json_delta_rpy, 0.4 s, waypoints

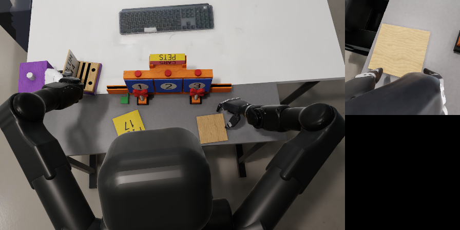R 391 -216 39, -30 43 -85, 92 36 -14, 67, tips -22 76 170, -24 156 176, -27 102 120, -46 104 116, -64 103 111. L 561 382 135, 64 -13 -76, 14 99 -5, 4, tips -5 99 162, -4 129 171, 7 100 122, 26 105 118, 44 108 116. Camera 55 -34 1146, 31 1 -95, -2 -100 -2

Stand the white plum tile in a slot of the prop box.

{"right": {"position": {"x": 0.1, "y": 0.0, "z": 0.1}, "grip": 0.77, "thumb": {"thumb_x": 0.0, "thumb_y": 0.6, "thumb_z": -0.1}, "index": {"index_x": 0.0, "index_y": -0.7, "index_z": 0.1}, "little": {"little_x": 0.0, "little_y": 0.0, "little_z": -0.1}}, "left": {"position": {"x": -1.5, "y": 0.2, "z": -5.6}, "rotation": {"roll": 0.1, "pitch": 0.2, "yaw": -0.1}, "grip": 0.00, "index": {"index_x": 0.0, "index_y": -0.1, "index_z": -0.1}}}
